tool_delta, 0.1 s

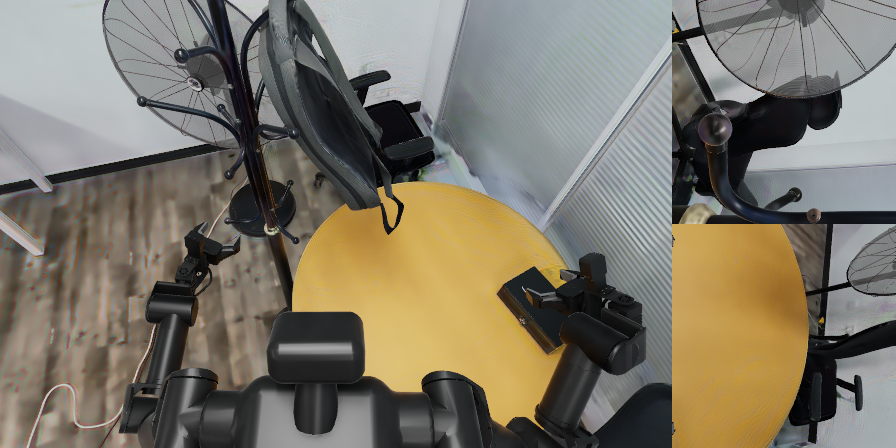R 496 950 451, -40 59 70, 88 4 47, 107. L -365 1054 692, 34 15 93, 92 12 -36, 107. Camera 1334, -2 83 55, 100 2 0

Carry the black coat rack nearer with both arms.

L494568505500505495500
